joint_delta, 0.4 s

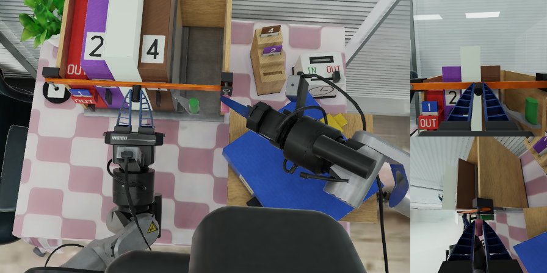R joints -29 -60 42 -129 -43 26 -2, 386 3 248, 52 75 -40, 0 -47 -88, 17. L joints 5 31 -41 -100 -116 58 -38, 399 191 231, 94 0 35, 0 -100 0, 18. Camera 96 33 1106, 25 1 -97, 5 -100 0

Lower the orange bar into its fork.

R472499512527478489489494 L500500500500500500500494
